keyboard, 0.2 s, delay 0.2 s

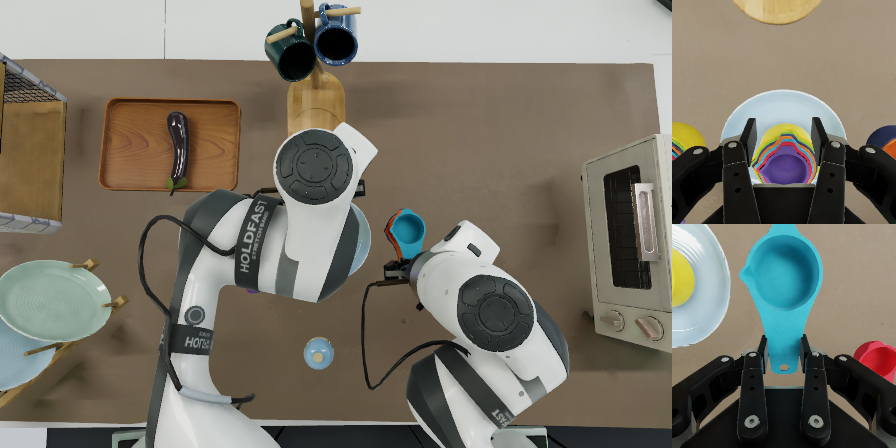R 150 663 0, -1 99 14, 100 -1 9, 34. L -21 636 126, -1 99 12, 100 0 8, 50. Camera 753, 0 99 11, 100 0 0

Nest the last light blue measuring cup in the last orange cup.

R> x34 L> x1
